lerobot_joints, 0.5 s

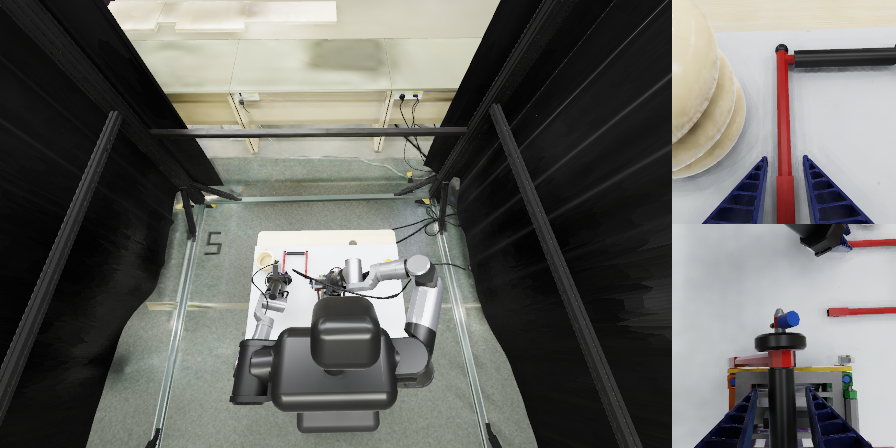R joints -83 -41 98 -105 111 -35 91, 294 43 165, 1 50 -87, 100 -1 1, 39. L joints -2 16 -10 -80 3 26 74, 416 268 21, 72 -1 -69, -1 -100 1, 30. Camera 40 -1 1440, 42 -1 -91, -2 -100 1
{"right_j1.pos": -83.0, "right_j2.pos": -41.0, "right_j3.pos": 98.0, "right_j4.pos": -105.1, "right_j5.pos": 110.6, "right_j6.pos": -34.7, "right_j7.pos": 91.2, "right_grip.pos": 38, "left_j1.pos": -2.3, "left_j2.pos": 16.3, "left_j3.pos": -9.6, "left_j4.pos": -79.7, "left_j5.pos": 3.4, "left_j6.pos": 26.4, "left_j7.pos": 73.7, "left_grip.pos": 29}

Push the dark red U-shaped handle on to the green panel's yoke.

{"right_j1.pos": -83.0, "right_j2.pos": -41.0, "right_j3.pos": 98.0, "right_j4.pos": -105.1, "right_j5.pos": 110.6, "right_j6.pos": -34.7, "right_j7.pos": 91.2, "right_grip.pos": 39, "left_j1.pos": -4.9, "left_j2.pos": 17.8, "left_j3.pos": -12.0, "left_j4.pos": -76.0, "left_j5.pos": 1.7, "left_j6.pos": 24.8, "left_j7.pos": 69.1, "left_grip.pos": 29}
